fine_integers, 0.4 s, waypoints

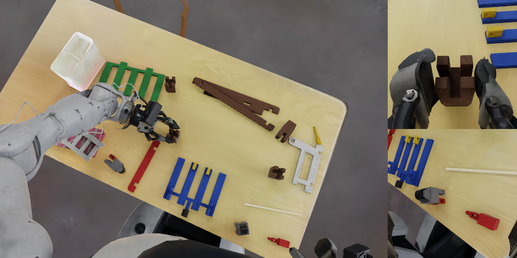R 205 -279 145, 55 67 -49, 38 -73 -56, 120. L 353 177 63, 1 -97 -25, -100 0 -3, 37. Camera 204 42 920, 22 9 -97, 39 -92 0
20541,-27921,14504,-22220,-1974,-9129,12020,35341,17723,6345,13803,-14096,11055,3675

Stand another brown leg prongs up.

20542,-27920,14504,-22207,-1973,-9153,12020,35298,17817,6236,13803,-14096,11055,5175
